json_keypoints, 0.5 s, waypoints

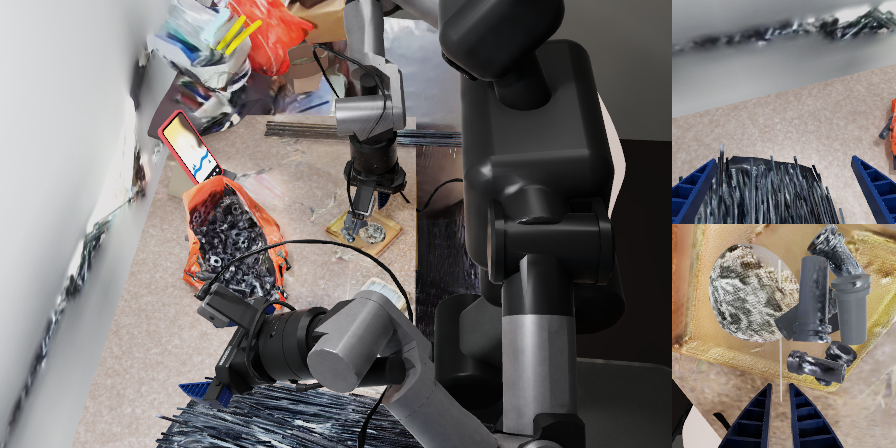R 215 -201 24, -4 -16 -99, 97 -24 0, 13. L 440 316 235, 78 -23 -58, -26 -96 2, 102. Camera 203 860 1133, 6 -67 -74, -100 -8 -1
{"right": {"points": [220.0, -181.6, 142.0, 199.5, -197.4, 23.7, 231.5, -205.4, 23.8]}, "left": {"points": [346.1, 343.3, 304.6, 423.7, 257.3, 235.9, 456.0, 375.1, 233.7]}}

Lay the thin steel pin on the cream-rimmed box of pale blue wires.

{"right": {"points": [220.6, -181.7, 141.7, 206.2, -199.1, 23.4, 225.7, -203.7, 23.4]}}
